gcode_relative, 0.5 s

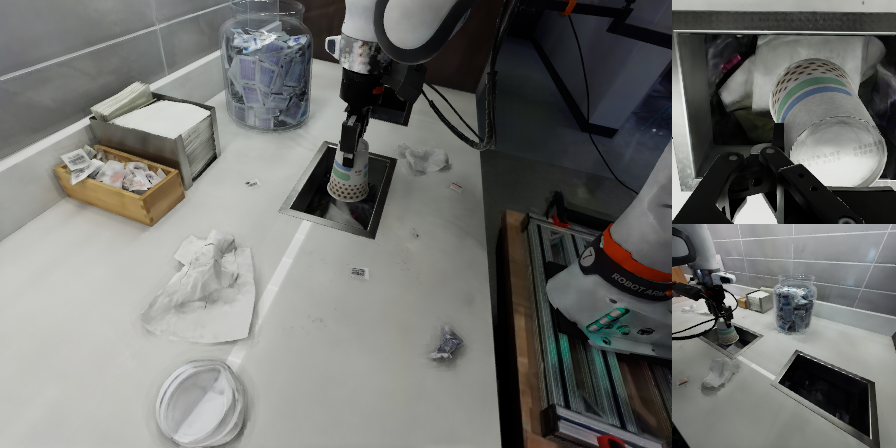R 500 -69 71, -2 0 -100, -5 100 0, 66. Camera 383 506 427, 16 -71 -68, -94 -32 11

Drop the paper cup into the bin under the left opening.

G91 G1 X-0.2 Y-0.1 Z-1.4 A0.0 B0.1 C0.0 S65.7
